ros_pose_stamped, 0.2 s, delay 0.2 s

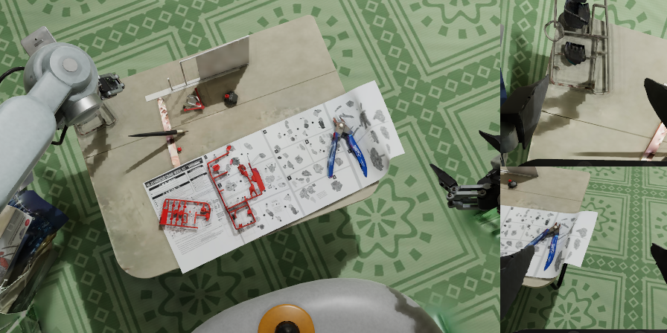R 302 -327 198, 78 23 -59, 28 -96 0, 92. L 587 218 64, 20 5 -98, 30 -96 1, 79. Camera 174 47 1138, 20 -6 -98, -29 -96 0
right_pose: {position: {x: 0.3020, y: -0.3274, z: 0.1979}, orientation: {x: -0.882, y: -0.125, z: -0.449, w: 0.064}}
right_gripper: {position: 0.0922}
left_pose: {position: {x: 0.5866, y: 0.2177, z: 0.0639}, orientation: {x: -0.983, y: -0.150, z: -0.104, w: 0.011}}
left_gripper: {position: 0.0792}

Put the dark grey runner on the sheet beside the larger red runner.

left_pose: {position: {x: 0.6029, y: 0.2376, z: 0.0322}, orientation: {x: -0.982, y: -0.158, z: -0.104, w: 0.018}}
left_gripper: {position: 0.0807}
